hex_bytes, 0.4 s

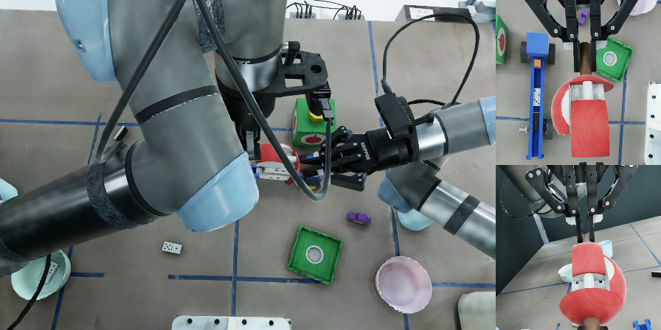R 117 552 198, -94 31 -16, -8 27 96, 16. L 5 485 203, 1 98 -18, 7 -18 -98, 11. Camera 807, 1 94 35, 100 -1 0

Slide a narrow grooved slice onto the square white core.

800800800800800800FFF850806816800800800E17
